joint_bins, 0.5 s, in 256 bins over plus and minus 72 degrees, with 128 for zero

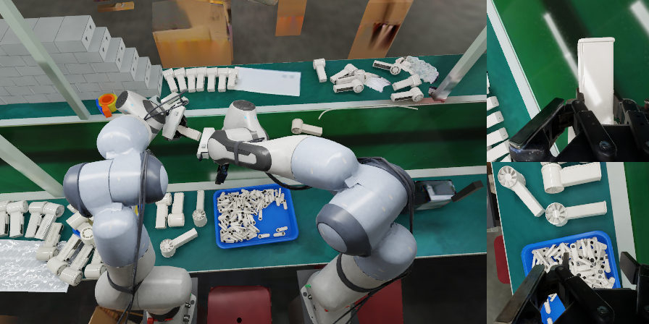R joints 29 2 7 -126 24 127 121, 398 85 220, -17 30 -94, 97 -13 -22, 66. L joints -2 19 6 -112 -46 135 -22, 655 231 173, 21 -48 -85, -78 44 -44, 36. Camera -134 19 1192, 52 -3 -86, -6 -100 -1

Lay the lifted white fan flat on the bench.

114 151 124 165 157 110 154 191 132 114 125 111 97 123 156 0
